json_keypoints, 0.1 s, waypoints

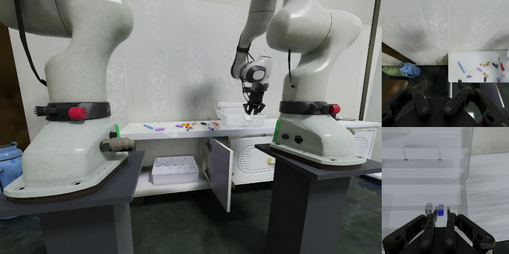R 484 -446 379, 34 -6 -94, -10 -99 3, 28. L 346 364 721, 48 1 -88, 1 -100 0, 88. Camera -405 121 498, 96 -19 -19, -19 -98 0
{"right": {"points": [442.5, -439.0, 491.1, 486.0, -422.5, 377.9, 481.1, -470.3, 379.3]}, "left": {"points": [288.3, 363.1, 825.8, 346.5, 310.0, 720.5, 345.3, 417.7, 720.6]}}

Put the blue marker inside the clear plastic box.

{"right": {"points": [413.5, -375.1, 550.9, 458.1, -356.0, 438.5, 453.1, -403.8, 438.7]}, "left": {"points": [288.3, 363.1, 825.8, 346.5, 310.0, 720.5, 345.3, 417.8, 720.6]}}
